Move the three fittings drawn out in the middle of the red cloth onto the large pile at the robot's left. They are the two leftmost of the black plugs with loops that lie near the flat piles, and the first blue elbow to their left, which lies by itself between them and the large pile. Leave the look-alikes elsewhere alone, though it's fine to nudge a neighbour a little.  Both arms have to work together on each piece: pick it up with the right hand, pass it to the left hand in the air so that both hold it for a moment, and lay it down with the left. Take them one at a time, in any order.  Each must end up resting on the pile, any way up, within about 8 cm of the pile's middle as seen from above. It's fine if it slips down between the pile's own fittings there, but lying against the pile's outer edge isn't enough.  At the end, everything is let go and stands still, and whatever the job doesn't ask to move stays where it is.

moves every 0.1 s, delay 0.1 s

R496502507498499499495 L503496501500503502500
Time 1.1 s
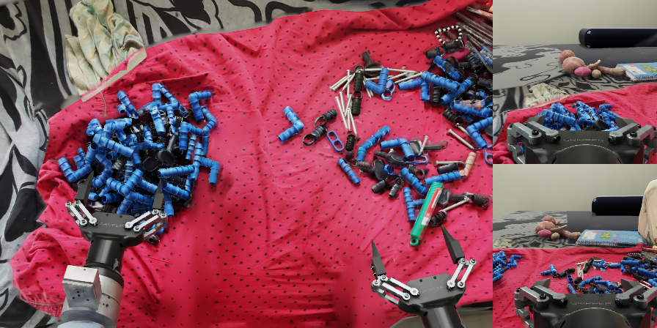C570 R558744318478526594597500523104e589723159 L454748340509529595600502490104e446738178

R491504513495498498495 L506492501500507504500
R485504523493496497486e527518538 L509484503500511507489e458492511
R481505529492495496488e532521550 L511480504500513509489e451489516
R485501523495495497492 L508484504501510507491
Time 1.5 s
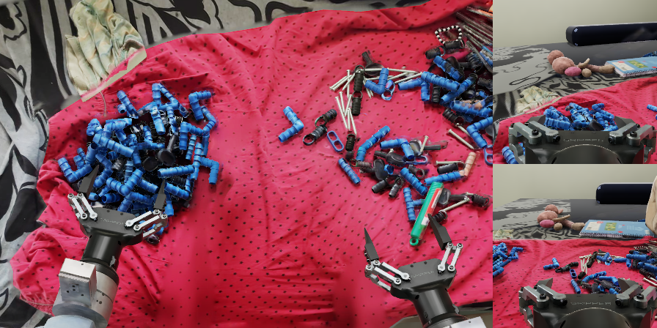C570 R554747324476535590596499526094e592727167 L457745340517531593598508479099e438736180

R484502522494496498487 L510485503501510506490
R483508526491495496489 L512484503500513508492
R485502523495496497492e516510543 L508484504500510507494
R486503523495496497487e566486562 L508487504501510507490
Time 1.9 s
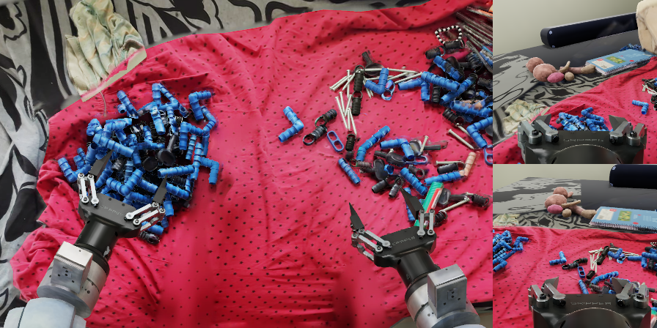C570 R547748334472545585594497533079e602732189 L460738342529534589591519463086e424732187

R483509525491495496489 L513490503500513508492
R490505522494496494492 L507492504500509507494
R488505522494496495488e539470567 L507496504500509507491e474485518
R481510524491495496489e534463578 L512500503500513508492e470481522
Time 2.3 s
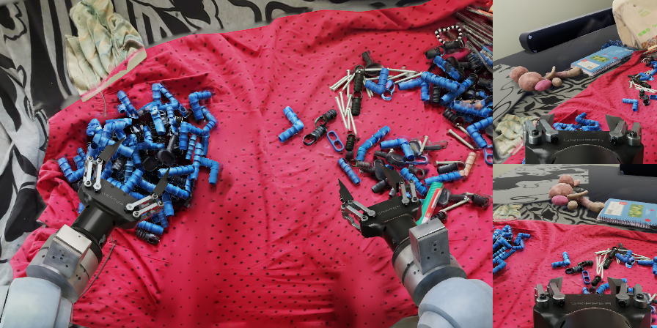C570 R542751341470554578593497537067e620725213 L464736342538537585583526451078e415728193

R492503525495496495492 L506499504500510507494
R490504524494496496487 L507499503500509506490
R484510525491495496489 L511499503500512508492
R492503525495497495492e506467552 L507498504500509507494
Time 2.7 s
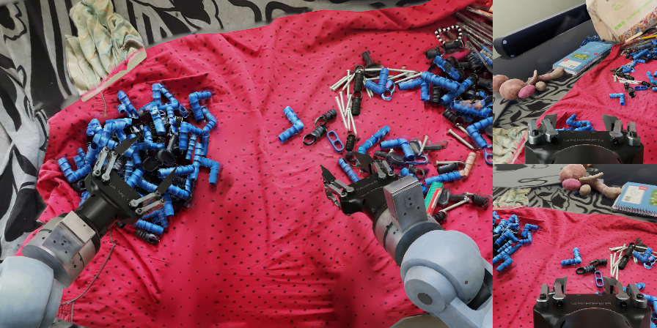C570 R534754349468564569590498544053e627713237 L468736343547542578572533439067e406722200

R493506525494497495488e500467548 L506498504500509507491
R487513526491496496489 L511500503500513508492
R491506526495497496492 L507498505500510506494
R492510524494497496492e489469540 L506498505500509506490
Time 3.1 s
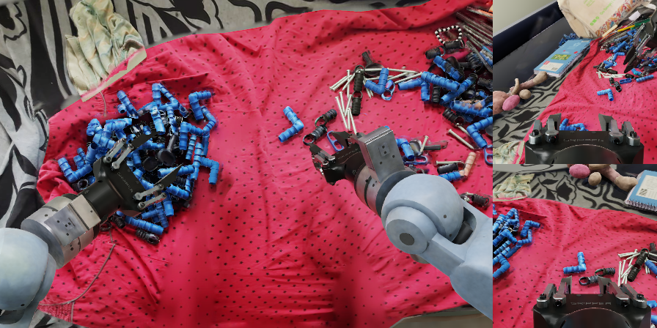C570 R529757360468573561587497549038e625699260 L472735345554548569557540428056e401716209

R488516523492496496494 L509499503500511508491
R491510526495497496500 L507498504500510507494
R495511520493497496500e482463536 L508498504500511507491
R495514515491497495500e480456537 L509499504500512508492
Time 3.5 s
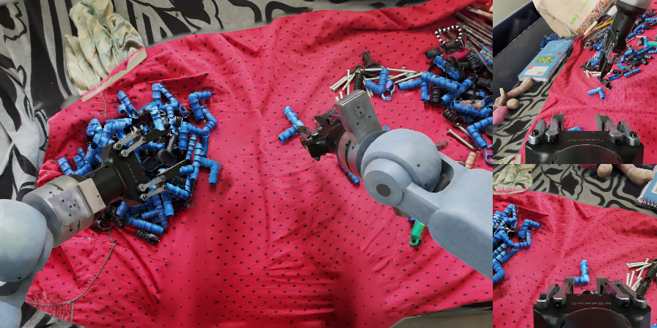C570 R522763365468581549584500555033e618688273 L476735345560554559540544419047e398712218

R500506517495498495500 L506498505500509506494
R503505510496498497500 L507498505500510507494
R504507502495498498500 L509499504500512508495
R503503502497499498500e493476512 L508497505501509506500
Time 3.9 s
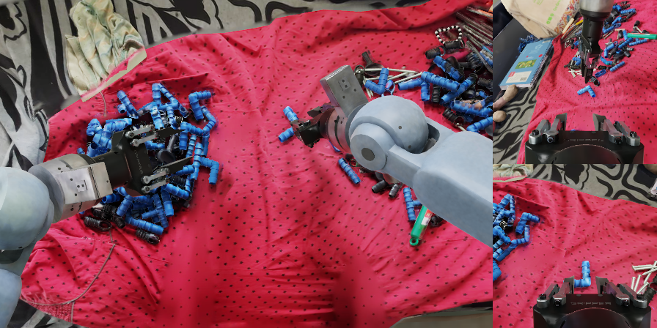C570 R522765369470585543582500557033e613678282 L479735346562560550525546415039e398709226

R502500502e495479509 L506498504500507505500
R502500501 L507500502500508505500
L508498504500509505500
Re496484506 L506499503500507505500
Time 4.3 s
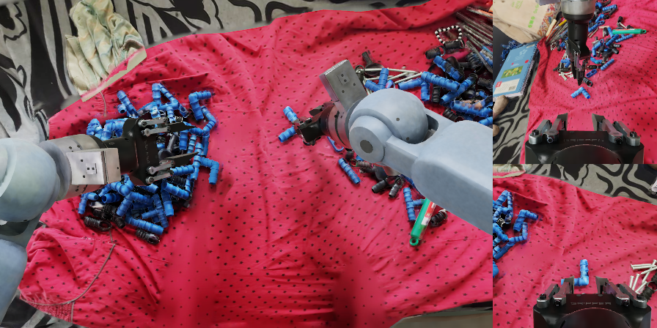C570 R522766369471586541582500558033e611671285 L482735347563566541508547412037e399706235

Re495479507 L505498504500507505500
R502499502 L506499502500508505500
L504498503500504503500
Re498495502 L502499502
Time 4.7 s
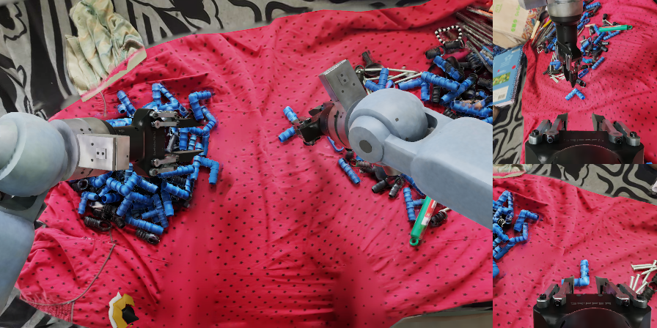C570 R522766369471586541582500558033e610666286 L484735348562569536499547412037e400704240

Re498495502
hold
hold
hold
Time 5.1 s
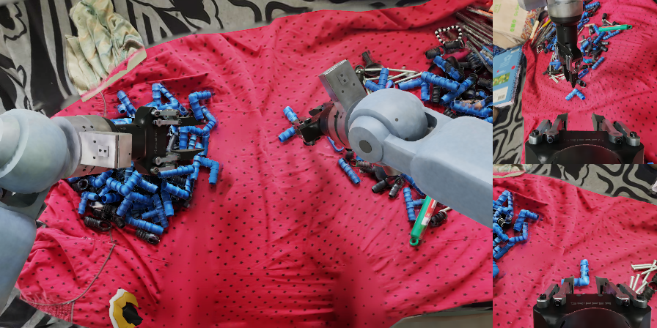C570 R522766369471586541582500558033e609665287 L484734348562570536498547412037e401704241

R498507504500499500500
R496513508
R496520510500498499500e482498510
R496523511e479496511
R498519512
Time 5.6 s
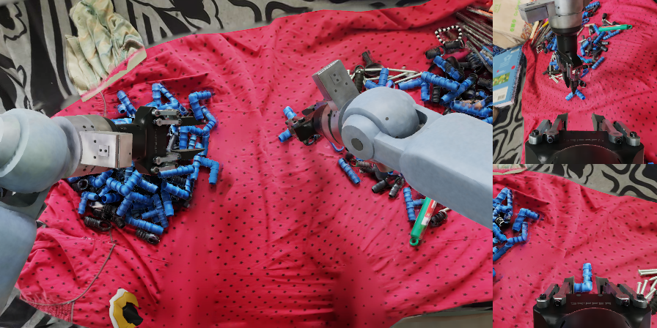C570 R519771372469586540580500560033e605666289 L484734348562570536498547412037e401704241

R499515511
R500512506
R500509503e490495505
R501504502500500500468e493492504
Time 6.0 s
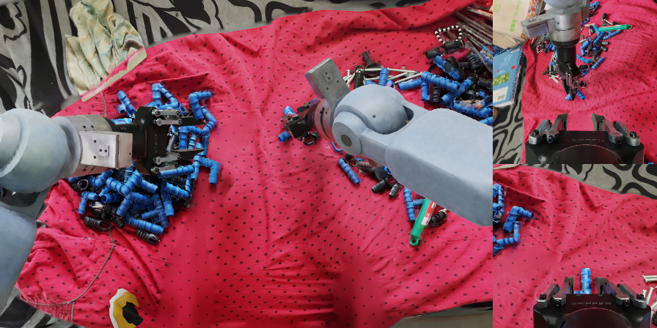C570 R518777376470586541580500560033e599666291 L484734348562570536498547412037e401704241

R502502501500499499468 Le497496500
R502502500500500500478 Le497496500
R502501500500500500490
R502501500500500500490
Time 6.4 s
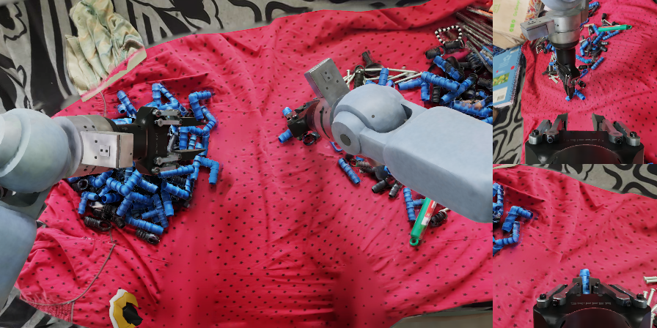C570 R518777376469586540580500560011e598665292 L484735348562570536498547412037e400703241

R502501499500500499490
R502495500
R501490500
R497477497500503503490 L500500499
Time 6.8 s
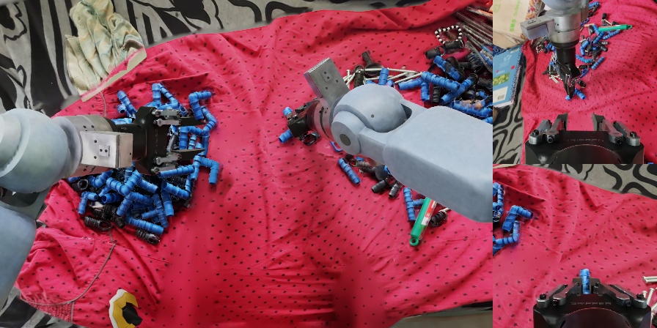C570 R518775376470586540580499560011e599663292 L484735348562570536498547412037e400703241

R494468494501506506490 L501501499
R493476495501503504490e508483498
R487479489501505506490e508487497 L502503497
R485477485502510509490 L503504496
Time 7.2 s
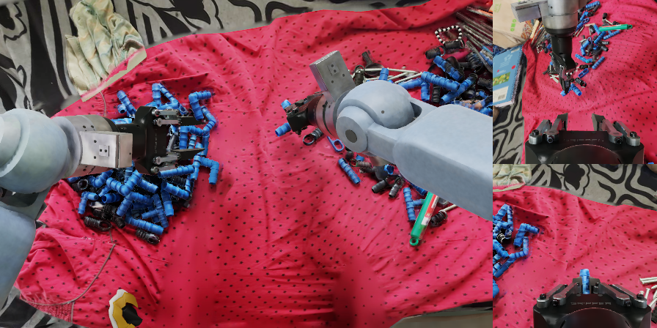C570 R516765374468584544585505553011e603660290 L484734348562570536498547412037e400703241

R488483486501507508490 L502504496
R485487485501507508490 L502504497
R485488485502511511490 L502505496
R479486479502512513490 L503505495
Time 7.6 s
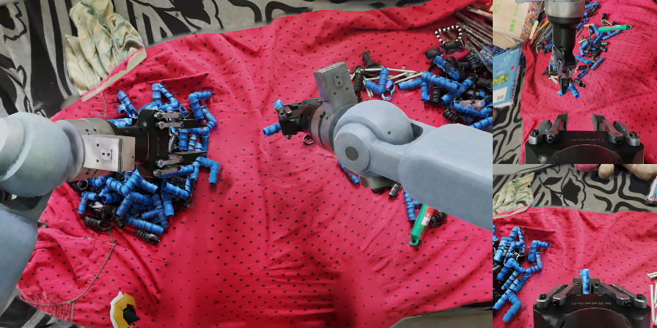C570 R512759370464579550589513543011e607660288 L485735347562570536498547412037e400703241

R479487478501512513490 L503506495
R478485478501512513490 L503505496
R482487480501511512490 L503505495
R487492485501507507490 L502504496
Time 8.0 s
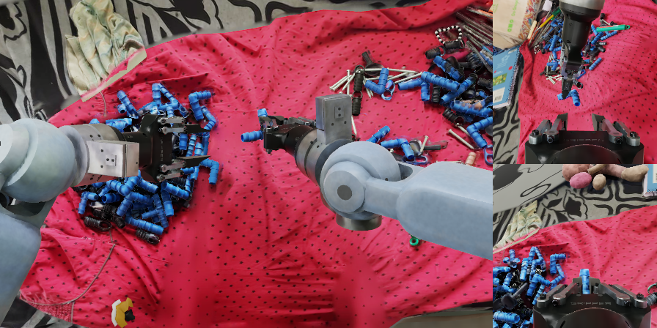C570 R504753363461570559592529526011e611664286 L486737346562570536498547412037e400704240

R490494488500506506490 L501504497
R490492490501506506490 L501504498
R490493489501505506490 L502503497
R491495491500504505490e501512497 L502503497
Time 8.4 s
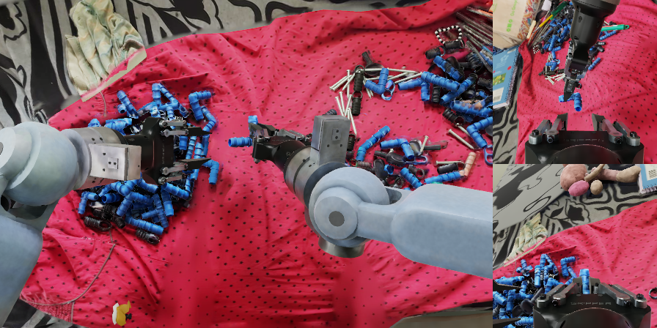C570 R501750359461566564591537518011e611667285 L486738345562570536498547412037e400704239

R493495493500503504490e501511498 L501503497
R494495495501503504490 L501503498
R496496495501503503490 L501502498
R496496495500503503490 L501502498
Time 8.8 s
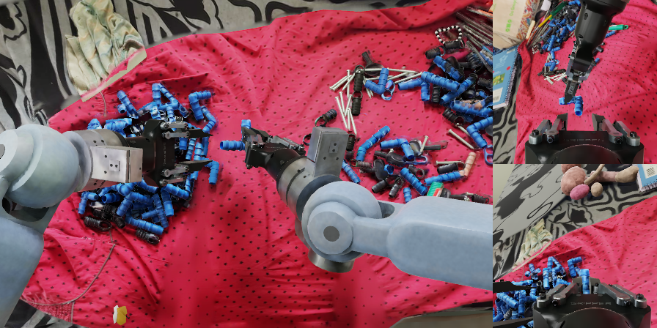C570 R499748357460563567589543513011e611671285 L487738345562570536498547412037e400705239

R494495495500503503490 L501502498
R495497496 L501502498
R497500497 L501502498
L501502499
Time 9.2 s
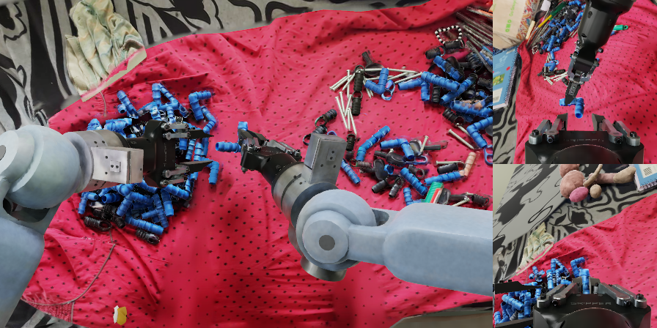C570 R497747356461562568589545510011e611672285 L487738345562570536498547412037e400705239

L500502499
L500502499
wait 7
L505506503
L510512507
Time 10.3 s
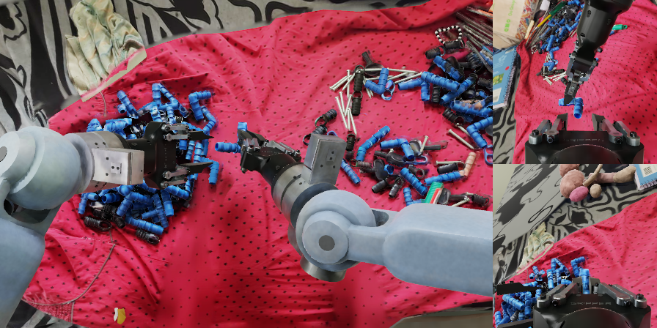C570 R497747355460562568589545510011e611672285 L487739345562570536498548412037e401705239

L513515507
L512513507
L508508506
L505505504
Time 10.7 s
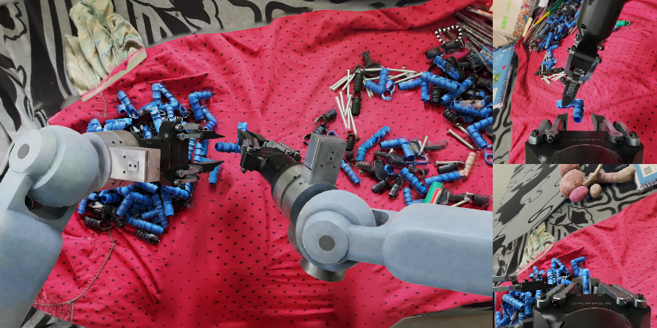C570 R497747355460562568589545510011e611672285 L492745347562570536498547412037e404707241

L502502503500500500464
L502500502500500500464
L501498501501500500475
L501498500500501499491
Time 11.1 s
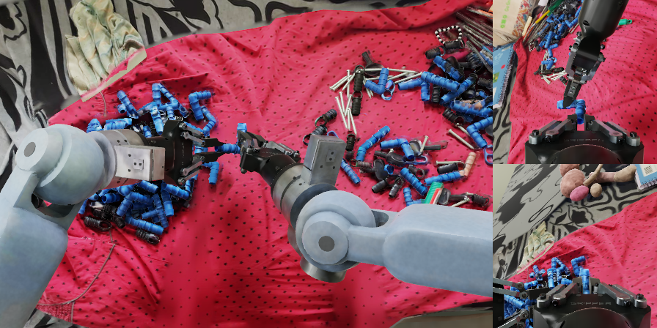C570 R497747355460562567589545510011e611672285 L492746348562570536498547412011e404708242

L501498500500501499491
L501499500500500500491
hold
hold
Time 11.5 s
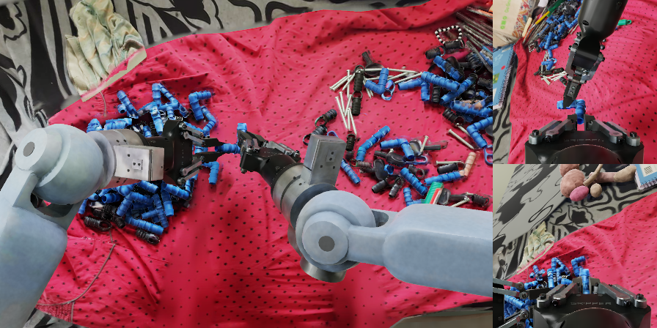C570 R497747355460562568589545510011e611672285 L492746348562570536498547412011e404708242

hold
hold
R500500500501500500522
R500500500501500500522
R500501499500500500519
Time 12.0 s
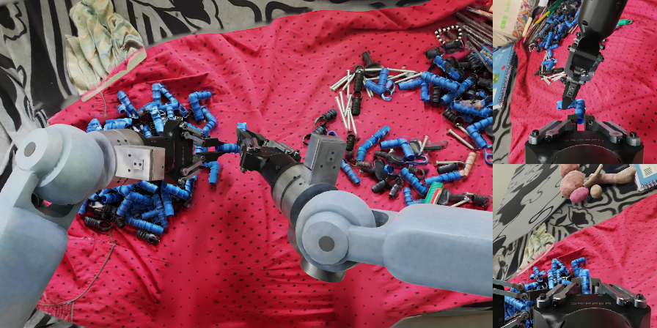C570 R497746356460561568588545510020e611672285 L492746348562570536498547412011e404708242

R500502498499500500506
R500502498
R500502498
R499502498
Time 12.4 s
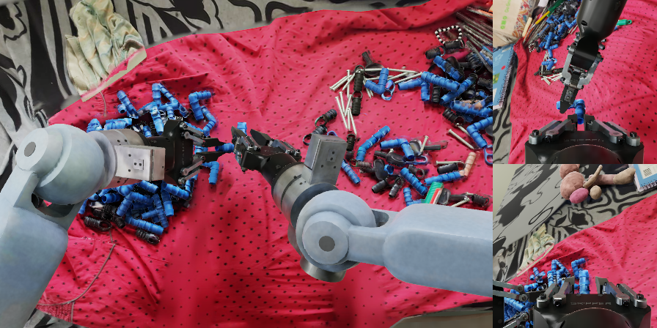C570 R497746356461562568588546510032e612672284 L492746348562570536498547412010e404708242

R499502498
R502496492
R506490486
R508486485501496498500 L490500501498500500491
R509486486501492497500 L480501501496499501491
R510494494501488495500 L466502504495497502491
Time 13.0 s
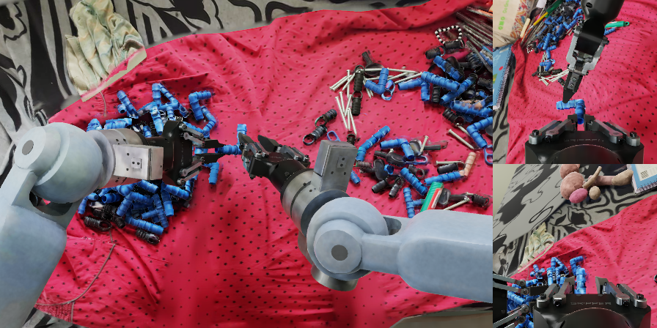C570 R501743352460562567589544513032e615669283 L491746347562570534497545411010e404707242

R508501501502487493500 L461501504494497503491
R508503505502489494500 L464501505494497503491
R508503506501489494500e508495494 L466503505494497502491
R510504507502488493500e508496494 L464506504494497502491
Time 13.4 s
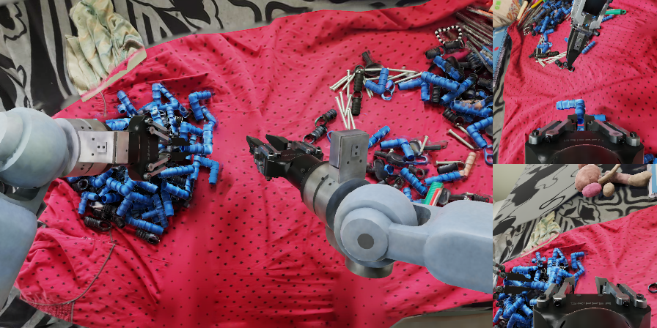C570 R504744352453565560588535531032e621665279 L477747347559576528499536407010e401703242

R508502508502490495500 L463506504494497502491
R509503506501489495500 L464507504494497502491
R509504506501488493500 L463510504494497502491e492484504
R511504508502490493500 L465511504494498502491e491483505
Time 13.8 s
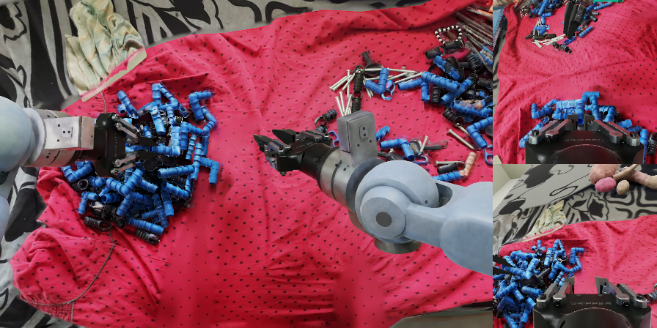C570 R506744354449567554585528545032e623662278 L465750348557579524501528404010e399700243

R510504508502487493500 L467511504495498503491
R512506507502484492500 L472510503495498502491
R516505511503484491500 L482506501497498501491
R515506511502484491500 L492502502e494489501
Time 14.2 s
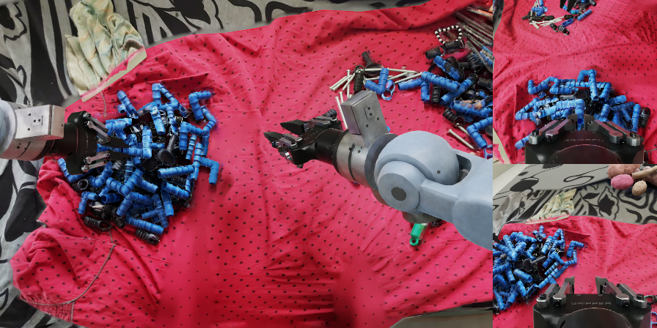C570 R510746356446571545576518563032e623658278 L454753348554582519502522402010e397695245

R514506511502483491500 Le494488501
R513505511502483490500 L496501500
R515506511502484490500 L498501500
R513505510503484491500 L498501500
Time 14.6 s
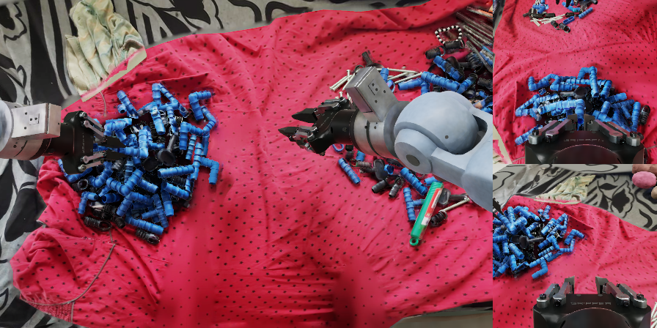C570 R515749360445577533557506582032e619653281 L453754348554582519503521402010e396692245

R515506510502484491500
R514506510502483490500 Le495490501
R514505512503483490500 Le495489501
R514505512503483491500 L497500500
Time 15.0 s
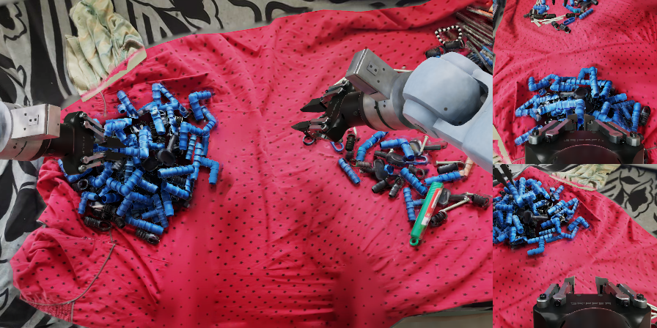C570 R520751363448582523538498593032e614649285 L453754348555582519503521402010e395691245

R515506511502484491500
R515506511502484490500
R514505511503483490500
R514505512503483491500 Le497492502
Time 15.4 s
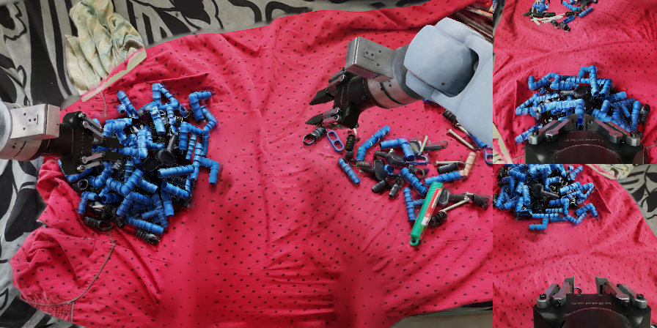C570 R525753367455588513509490599032e604646289 L452754348554582519503521402010e394689245

R515505511502484491500 Le497491502
R515505511502484490500
R514506511502483490500
R514507511502483491500
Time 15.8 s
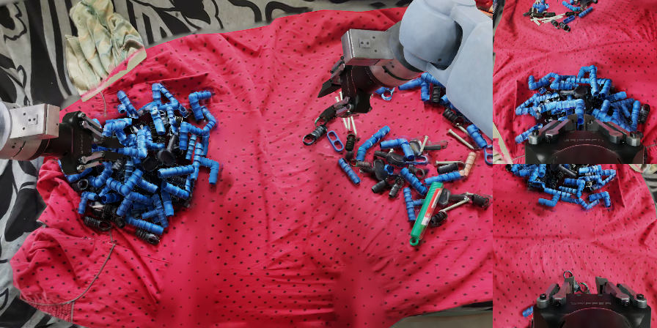C570 R530755371464593505483488598032e594645293 L452754348554582519503521402010e393688245

R515510510503485491500
R514511509502487491500
R509510505501490494500e488512504 Le498493502
R506509505501493496500e493513503 Le498492502
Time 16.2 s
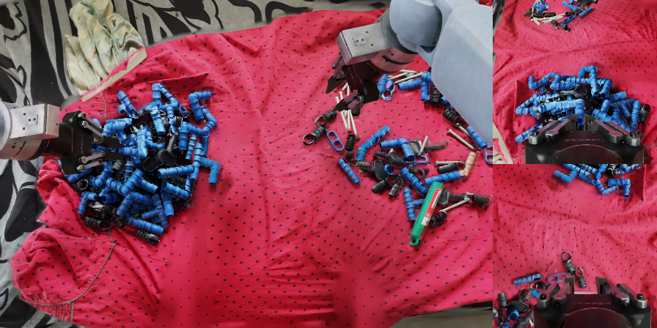C570 R535759374473596502462487592032e586648296 L453754348555581519503521402010e393687245

R505508503501494497500
R503507502501494497500
R502506501500494497500
R504508501500495497500
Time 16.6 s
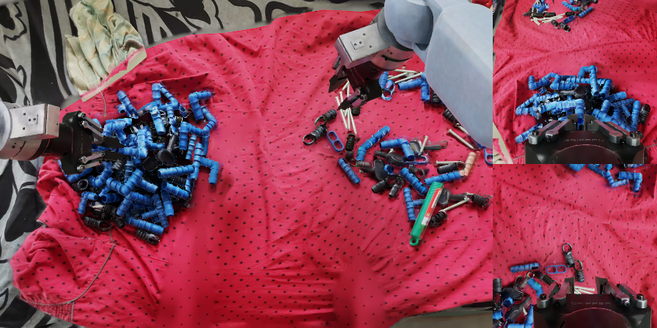C570 R536761375476597501455488588032e584652296 L452754348554582519503521402010e393686246

R504508503501495497500
R504506501500496497500
R502503500
Le499495501
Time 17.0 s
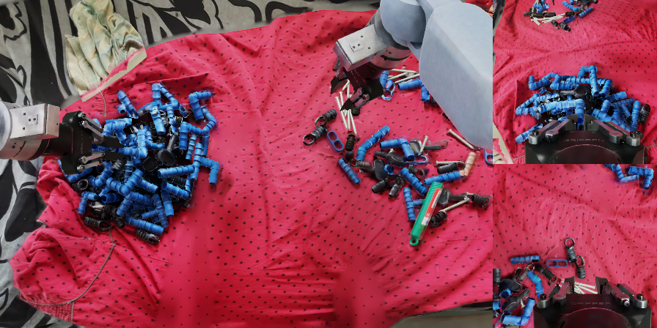C570 R537763376479598501450488586032e581653297 L452754348554582519503521402010e393685246

Le499495501
R500502499
R500502499
Re503503499
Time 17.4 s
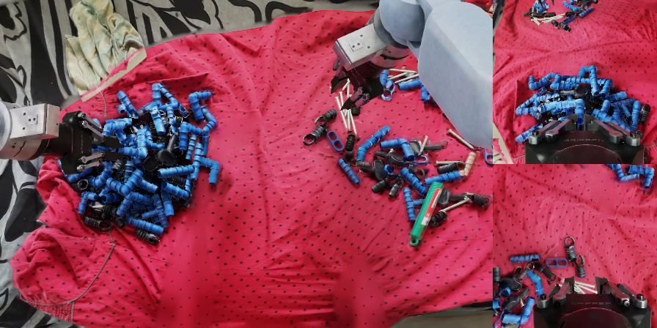C570 R538763376479598501450489586032e581654297 L452754348554582519503521402010e392685246

Re504502499
R498500499
hold
hold
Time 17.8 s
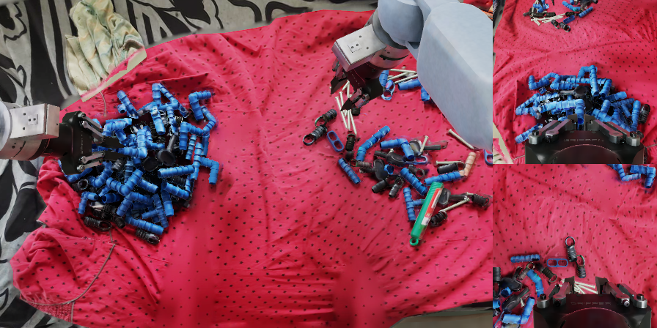C570 R538763376480598501450489586032e581655297 L452754348554582519503521402010e392685246

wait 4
R502502501501498499500
R503505502501496498500
R503507502500495497500
R503506502500496497500
R502504502
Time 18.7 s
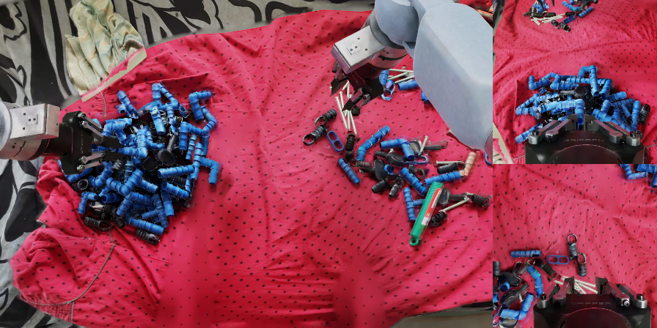C570 R538765377482598500445490583032e579656297 L452754348554582519503521402010e392685246

R502501501
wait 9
L500503500
L501506501
L500508500
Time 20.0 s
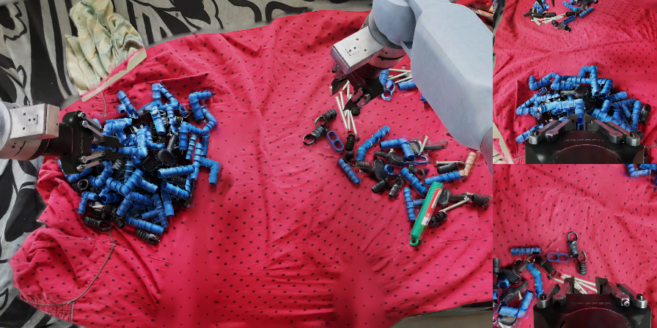C570 R539765377483599500444490582032e578656297 L452754349554582520503522402010e392685246

L501509499
L500510499
L501509499
L500509498
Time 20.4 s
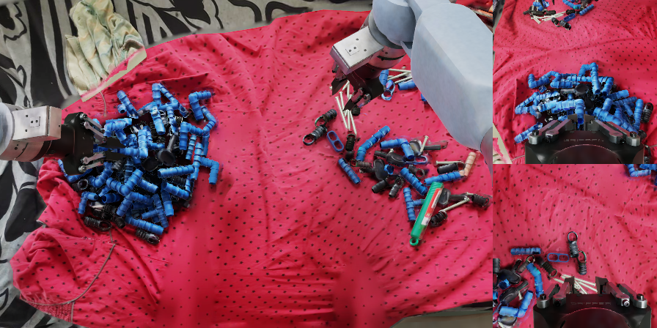C570 R539765377483599500444490582032e578656297 L452757349554582520503522402010e393686246

L500508499
L500508499
L501507499
L501507498
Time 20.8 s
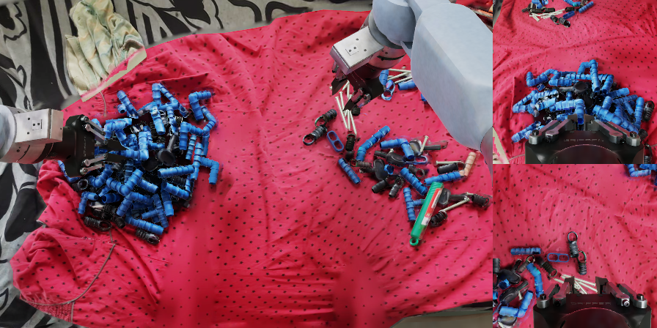C570 R539765377483599500444490582032e578656297 L452758349554582520503522402010e393686246

L500507498
L500500500
L500500500500500500491
hold
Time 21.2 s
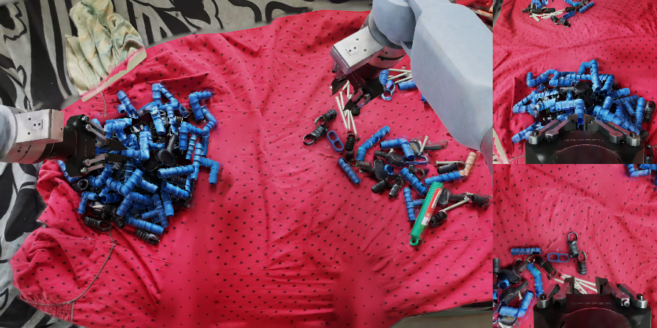C570 R539765377483599500444490582032e578656297 L453758349554581520503522402010e393686246

hold
L500501499500500500514
L500501499500500500509
L500501499500500500507
hold
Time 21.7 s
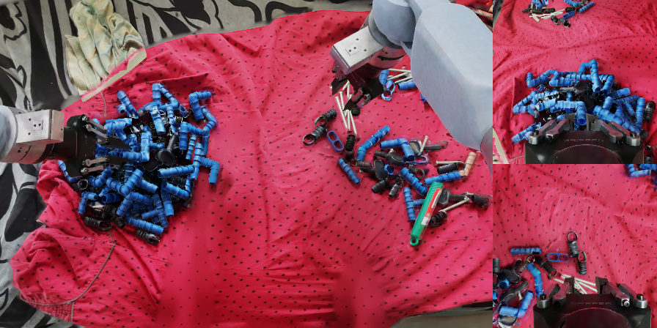C570 R539765377483599500444490582032e578656297 L453759349554581520503522403018e393686246

hold
hold
L498495500
L496489499
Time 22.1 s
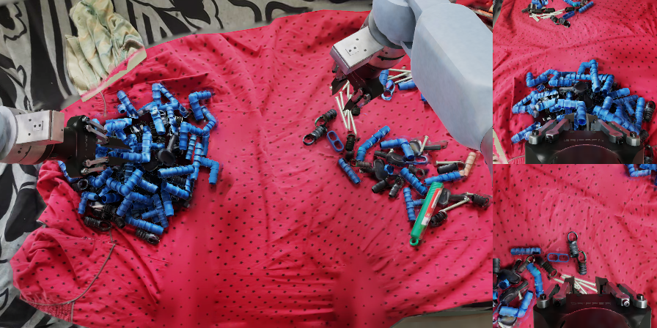C570 R539765377483599500444490582032e578656297 L453759349554581520503522403018e393686246

L493478499
L492470499
L493470500501500500518
L494474499500500500518
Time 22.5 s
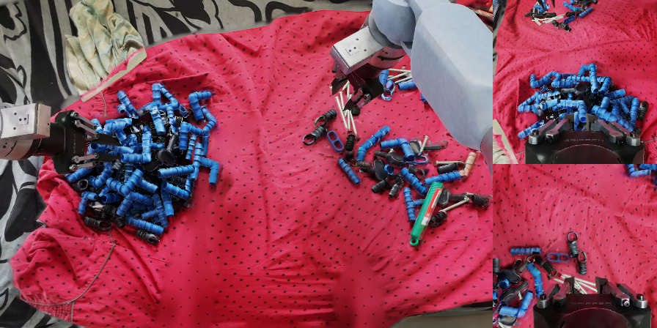C570 R539765377483599500444490582032e578656297 L450751348554582520503522402020e391684245

L497485500500500500514
L499493502
hold
hold
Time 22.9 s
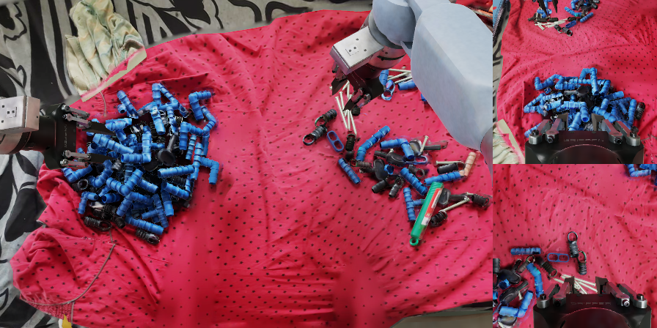C570 R539765377483599500444490582032e578657297 L448746348554582520503522402036e390682244

R500508500500498501496
R499515500500496501500
R500521499500496500500
R499522500500496499500
R499519501
